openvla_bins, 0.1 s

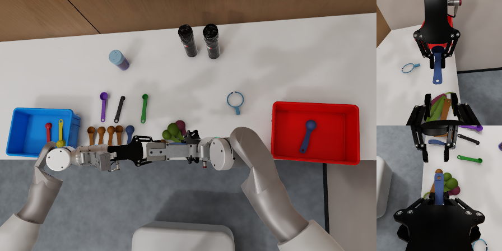R -10 58 734, -38 1 92, -5 -100 -1, 15. L -91 68 751, 98 -9 18, 9 100 1, 33. Camera 861, -17 -18 -97

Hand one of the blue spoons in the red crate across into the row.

127 129 130 128 128 126 0 128 128 128 128 128 128 117
